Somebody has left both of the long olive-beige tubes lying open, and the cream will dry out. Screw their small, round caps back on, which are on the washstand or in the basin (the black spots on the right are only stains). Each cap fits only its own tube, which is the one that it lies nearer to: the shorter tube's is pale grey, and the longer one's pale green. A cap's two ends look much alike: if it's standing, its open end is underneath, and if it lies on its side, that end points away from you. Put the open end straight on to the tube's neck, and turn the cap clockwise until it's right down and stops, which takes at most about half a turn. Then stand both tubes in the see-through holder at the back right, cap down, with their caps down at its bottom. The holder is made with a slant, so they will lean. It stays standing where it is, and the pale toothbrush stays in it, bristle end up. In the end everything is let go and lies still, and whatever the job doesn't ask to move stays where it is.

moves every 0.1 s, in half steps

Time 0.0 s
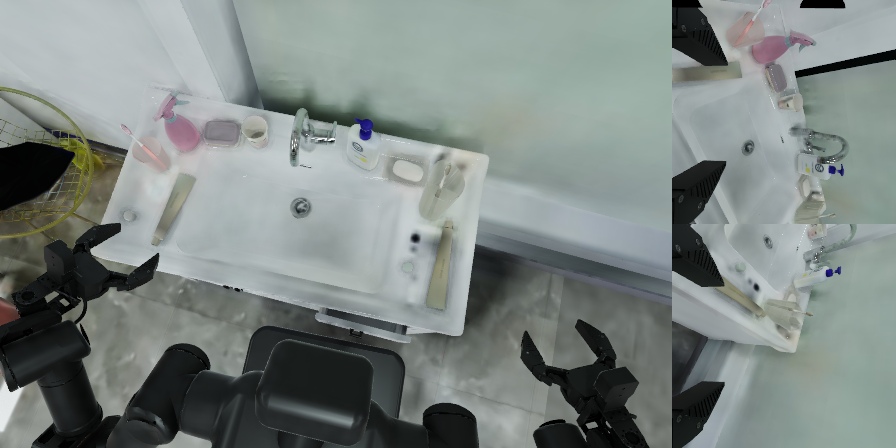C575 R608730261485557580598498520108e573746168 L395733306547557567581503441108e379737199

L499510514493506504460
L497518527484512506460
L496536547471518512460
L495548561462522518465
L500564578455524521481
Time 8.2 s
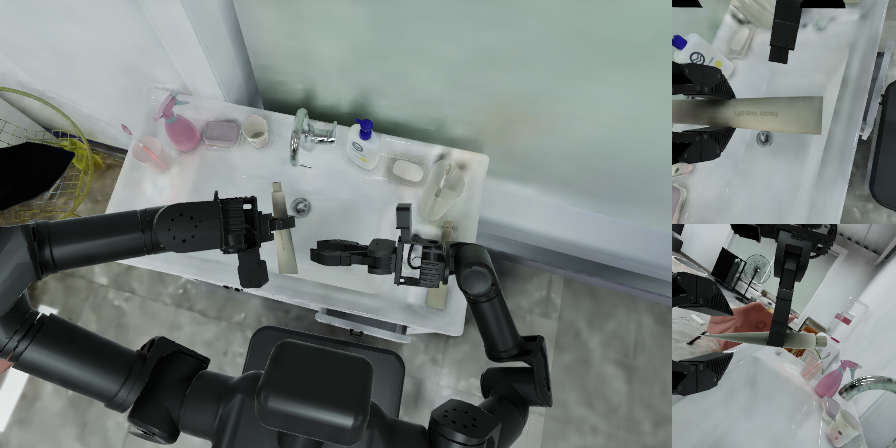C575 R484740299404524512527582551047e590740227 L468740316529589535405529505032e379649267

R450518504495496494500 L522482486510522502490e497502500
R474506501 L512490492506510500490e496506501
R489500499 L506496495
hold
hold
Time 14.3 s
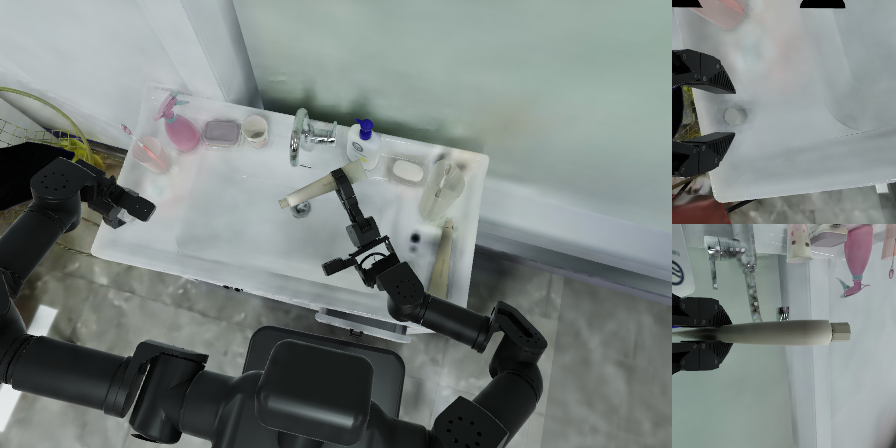C575 R498736346459474587516404479012e591732239 L356778332480598510454500411050e360677256

R512496505513502488490 L477510501
R505496503504500496490e500504494 L492504497
R501496501e499506493
R505498503
R504498502
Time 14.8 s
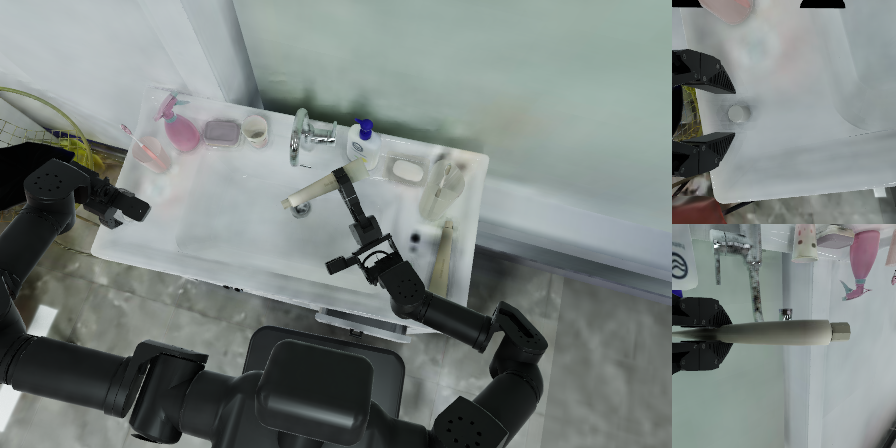C575 R499736347458473586513404476012e591732239 L354779332481598510455501411050e360678255

R504496502
R503498500
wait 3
L497518503
L493536504
L493544501
L494536500
L496526501
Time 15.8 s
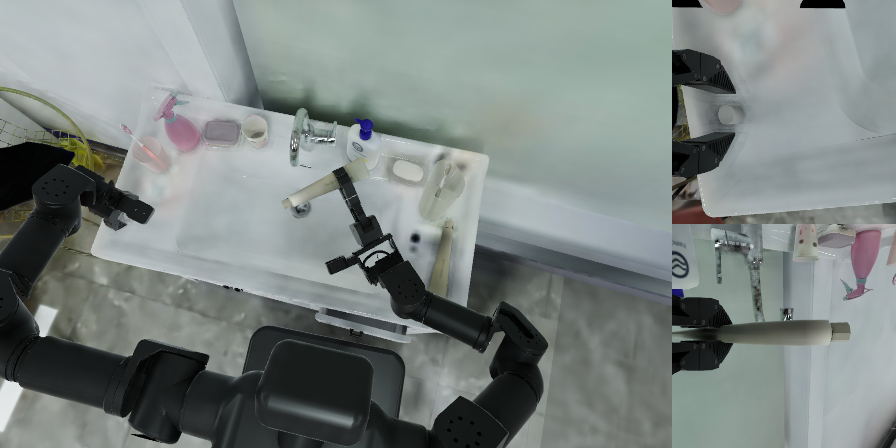C575 R499736347458472586513404475012e591732239 L353786333481598510455501411050e359686255

L497518500
L497510500
L499504499
hold
hold
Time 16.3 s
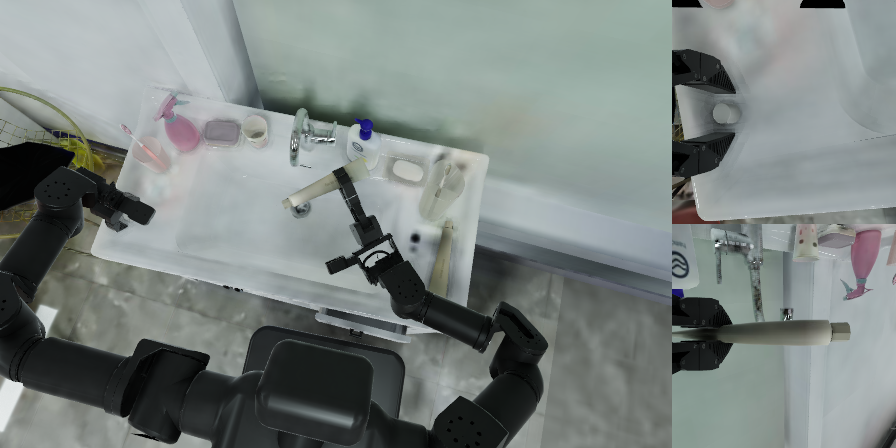C575 R499736347458472586512404475012e591732239 L353788333481598510455501411050e359690255

hold
hold
L499500501500498500460
L499500501500498500460
L499502499500500500460
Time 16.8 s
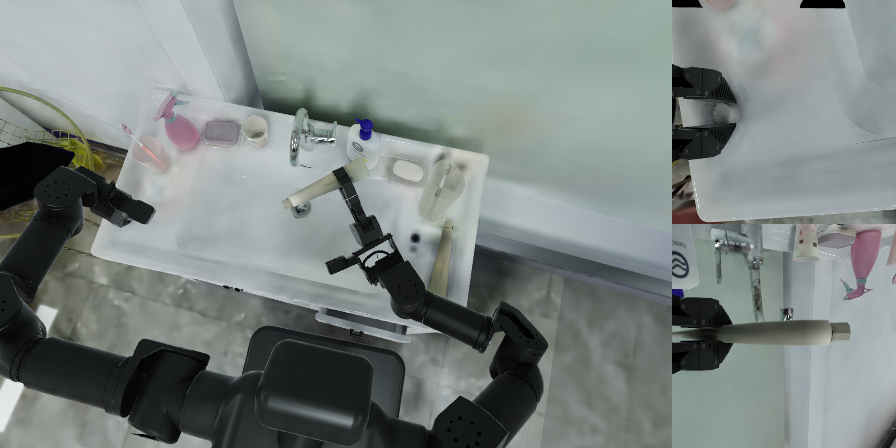C575 R499736347458472586512404475012e591732239 L353788333482598510455501411026e359690255

L497502497500500500476
L499500499499500501476
L500500500499500501476e499510499
L506488500
L504472499
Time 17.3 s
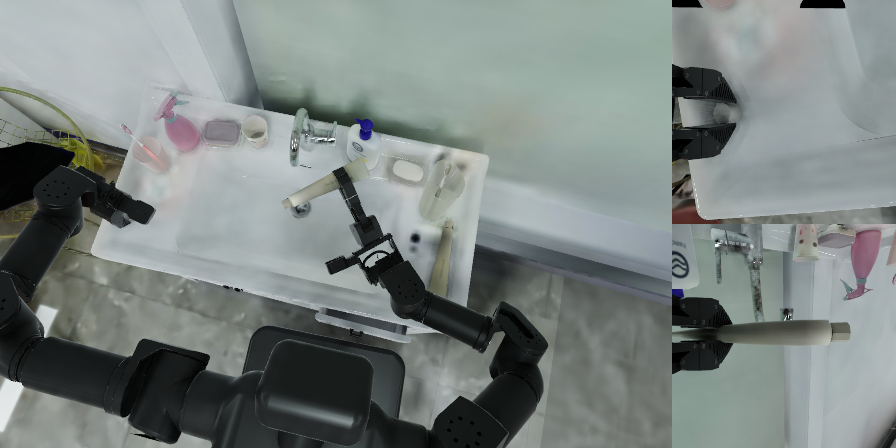C575 R499736347458472586512404475012e591732239 L353787333482598510456501410026e359687255

L517450493502488490490
L533440486504474480490
L564436475502462466490
L601444466499454450490
L615450470492456446490
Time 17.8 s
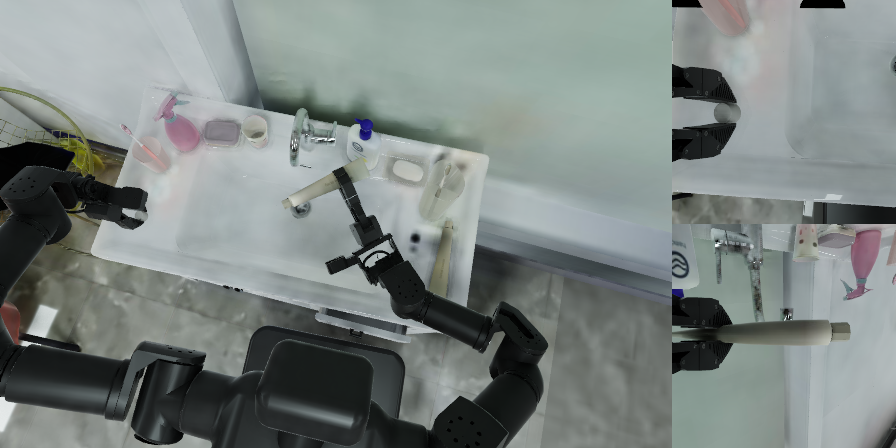C575 R499736347458472586512404475012e591732239 L372772327511599509489510401026e359671250

L619454472486460445490
L625454475484462442490
L626452476481464442490
L627452478476466443490
L627452478475468442490
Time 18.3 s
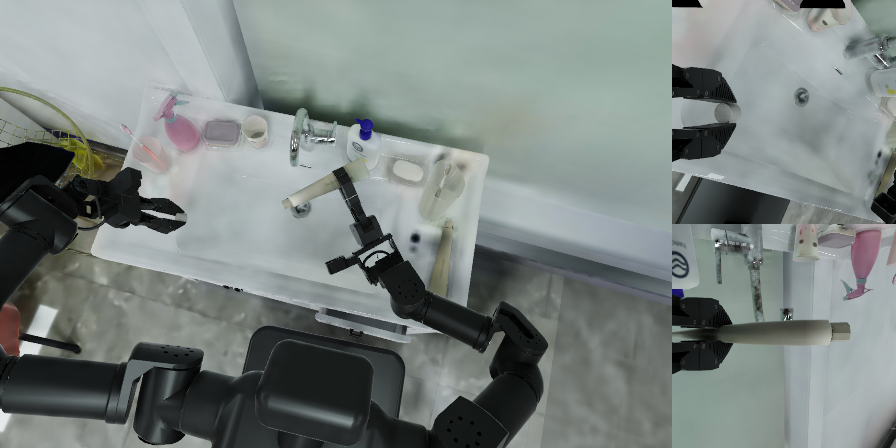C575 R499736347458472586512404475012e591732239 L404759322559581506527488404026e358669246

L630450478472468442490
L629452479469468442490
L631448482465470440490
L629448482462470440490
L628446485460468440490
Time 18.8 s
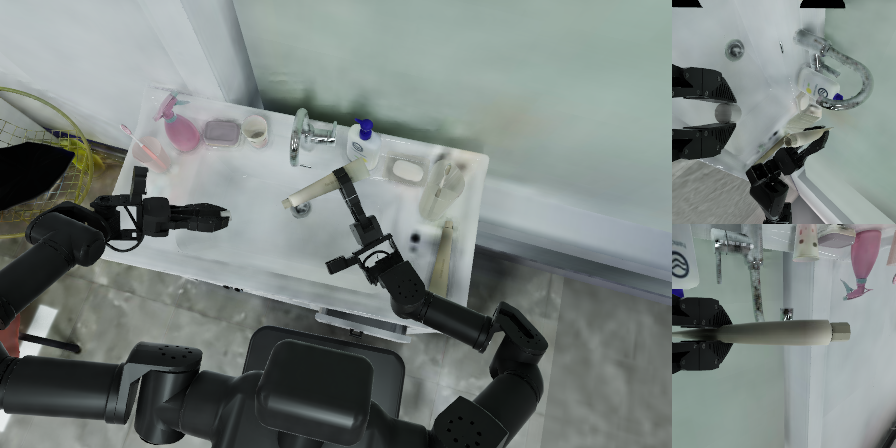C575 R499736347458472586512404475012e591732239 L437745320590541513537442427026e357674245

L627448486457468439490
L609458494461474447490
L592468498463476455490
L566480505478486472490
L552492505491496487490
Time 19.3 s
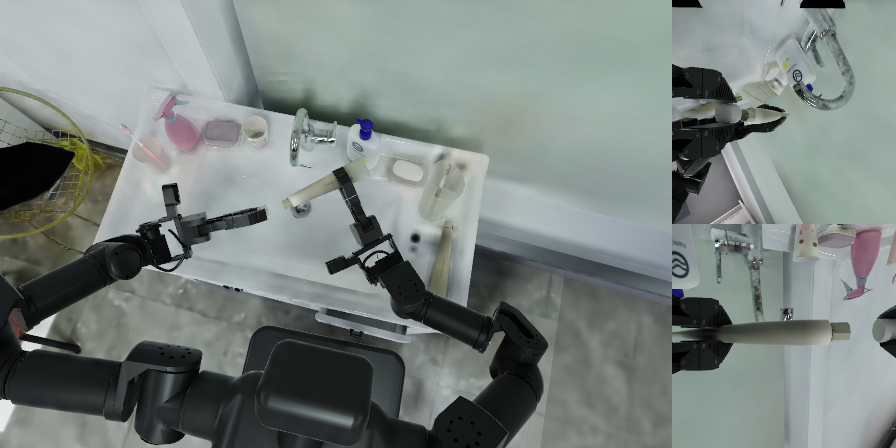C575 R499736347458472586512404475012e591732239 L458738321595512527523413457026e356682247

L528492507
L513490499
L504492499
L504492499
L504492499
L504492499
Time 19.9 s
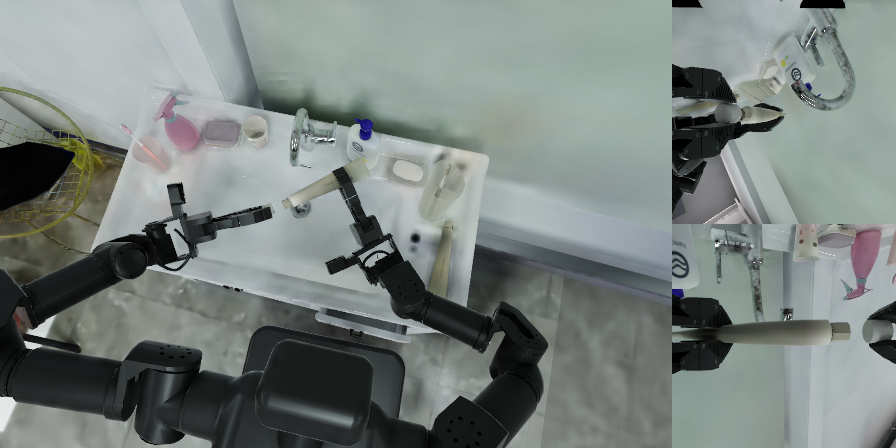C575 R499736347458472586512404475012e591732239 L461737322595511528522412458026e356684248

L504494499
L503498500
hold
hold
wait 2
L508502501500500497490
